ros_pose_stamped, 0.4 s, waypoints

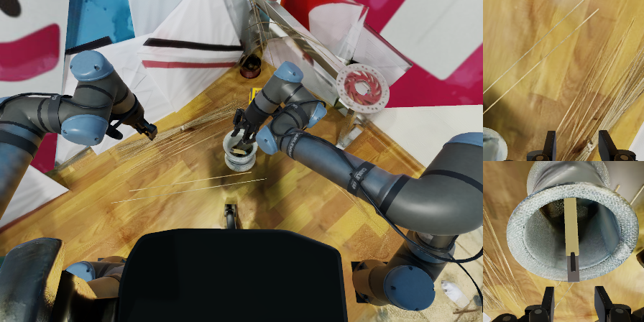R 481 25 190, -29 49 -82, -87 -50 0, 40. L 453 324 279, 0 0 -100, 50 86 0, 42. Camera 73 3 986, 37 1 -93, 1 -100 0
right_pose: {position: {x: 0.4810, y: 0.0248, z: 0.1903}, orientation: {x: -0.826, y: 0.478, z: 0.259, w: 0.148}}
right_gripper: {position: 0.0403}
left_pose: {position: {x: 0.4526, y: 0.3240, z: 0.2785}, orientation: {x: 0.260, y: 0.966, z: -0.002, w: 0.002}}
left_gripper: {position: 0.0423}

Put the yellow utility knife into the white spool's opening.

right_pose: {position: {x: 0.4564, y: -0.0251, z: 0.2276}, orientation: {x: -0.926, y: 0.306, z: 0.137, w: 0.174}}
right_gripper: {position: 0.0402}
left_gripper: {position: 0.0430}
